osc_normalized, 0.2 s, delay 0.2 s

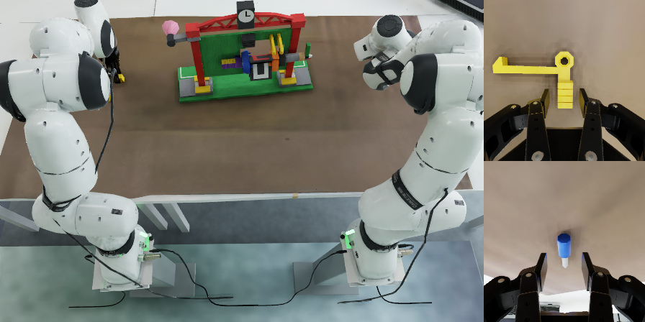R 661 -508 52, 43 -26 -87, 53 85 0, 42. L 608 486 29, -1 6 -100, 100 7 0, 44. Camera -249 16 1089, 42 0 -91, -2 -100 -1

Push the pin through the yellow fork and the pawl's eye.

[0.000, 0.000, 0.000, 0.000, 0.000, 0.000, 0.02, 0.002, -0.001, -0.008, 0.000, 0.000, 0.000, 0.00]
